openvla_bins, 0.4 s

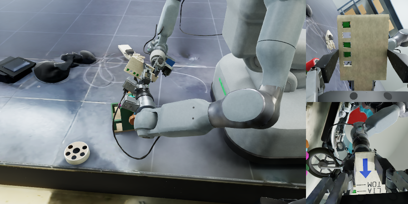R 5 -103 1051, -10 60 -79, 50 -66 -56, 32. L -57 -134 1032, -14 -70 70, 50 -66 -56, 79. Camera 873, 0 -76 -65

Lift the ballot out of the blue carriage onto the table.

127 127 128 126 128 128 117 129 128 128 128 128 128 95
